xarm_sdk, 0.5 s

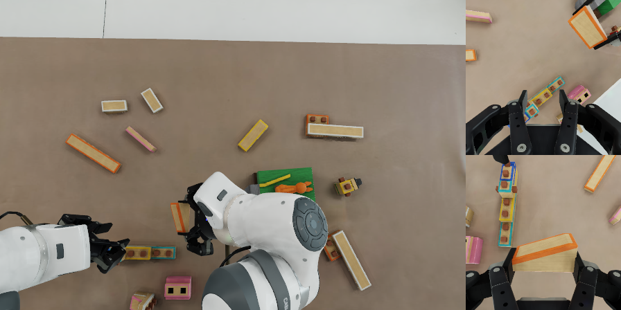R 413 96 187, -3 62 -79, 100 1 -2, 64. L 376 233 211, 4 -30 -95, -59 -78 22, 52. Camera 452 1 864, 15 -2 -99, 0 -100 2
right.set_servo_cartesian([412.6, 96.1, 186.7, -178.2, -38.2, 89.7])
right.set_gripper_position(620)
left.set_servo_cartesian([376.2, 233.3, 211.5, 167.0, -11.7, -34.7])
left.set_gripper_position(501)

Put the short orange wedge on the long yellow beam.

right.set_servo_cartesian([447.0, 136.8, 170.6, -180.1, -45.4, 94.5])
right.set_gripper_position(226)
left.set_servo_cartesian([400.5, 211.1, 233.0, 151.1, -11.5, -15.6])
left.set_gripper_position(503)
